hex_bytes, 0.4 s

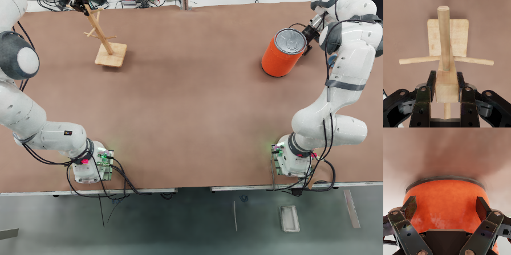R 568 1093 830, -55 73 -40, 56 -4 -83, 84. L -500 772 839, 0 100 -1, -16 -1 -99, 27. Camera 1137, -1 95 32, 100 2 0

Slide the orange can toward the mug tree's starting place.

5E07F8A0A7D28027E1000AED7FC7F68007FB65CFF7
